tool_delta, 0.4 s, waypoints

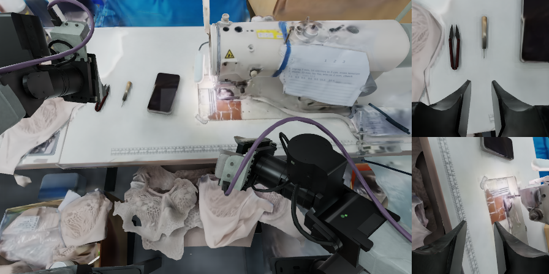R 74 454 193, -70 42 58, 21 -66 72, 36. L -262 440 340, 9 69 72, 99 0 -13, 27. Camera 575, 2 90 44, 100 -2 0

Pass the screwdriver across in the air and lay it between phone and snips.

done
